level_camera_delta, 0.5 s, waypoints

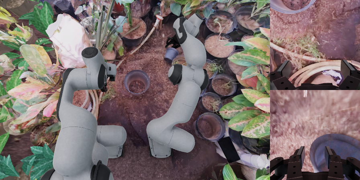R 281 1036 726, -44 89 -11, 88 40 -26, 35. L -194 826 316, 0 100 -4, 1 -4 -100, 85. Camera 1124, -1 95 31, 100 1 0

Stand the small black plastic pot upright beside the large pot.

R497509506501500501501
